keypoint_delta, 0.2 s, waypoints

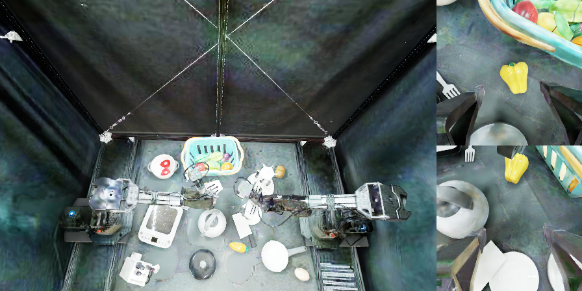R 99 1001 249, -63 73 26, 42 4 91, 68. L -50 1029 300, -15 86 49, 88 -11 47, 68. Camera 1127, 2 89 45, 100 -2 0

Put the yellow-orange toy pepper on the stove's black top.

R500500500500500501500500500 L505508495505496504498492517
